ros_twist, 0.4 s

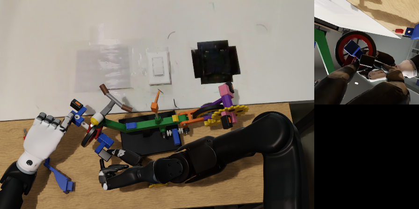R 385 120 129, 75 58 -31, -66 69 -31, 22, tips 15 89 169, 14 128 188, 6 91 124, -8 97 116, -31 110 118. L 497 200 140, 74 -56 -37, 17 -37 91, 21, tips -12 98 162, -12 144 169, -3 110 116, 11 112 111, 35 114 109. Camera 139 15 1118, 35 -4 -94, -12 -99 0

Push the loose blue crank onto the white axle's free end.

right_twist: {linear: {x: -0.001, y: 0.001, z: 0.001}, angular: {x: 0.00, y: 0.00, z: 0.00}}
right_gripper: {position: 0.000}
right_thumb: {thumb_x: 0.000, thumb_y: 0.000, thumb_z: 0.000}
right_index: {index_x: 0.000, index_y: 0.000, index_z: 0.000}
right_middle: {middle_x: 0.000, middle_y: 0.000, middle_z: 0.000}
right_ring: {ring_x: 0.000, ring_y: 0.000, ring_z: 0.000}
right_little: {little_x: 0.000, little_y: 0.000, little_z: 0.000}
left_twist: {linear: {x: -0.001, y: -0.001, z: 0.003}, angular: {x: 0.00, y: 0.00, z: 0.00}}
left_gripper: {position: 0.000}
left_thumb: {thumb_x: 0.000, thumb_y: 0.000, thumb_z: 0.000}
left_index: {index_x: 0.000, index_y: 0.000, index_z: 0.000}
left_middle: {middle_x: 0.000, middle_y: 0.000, middle_z: 0.000}
left_ring: {ring_x: 0.000, ring_y: 0.000, ring_z: 0.000}
left_little: {little_x: 0.000, little_y: 0.000, little_z: 0.000}
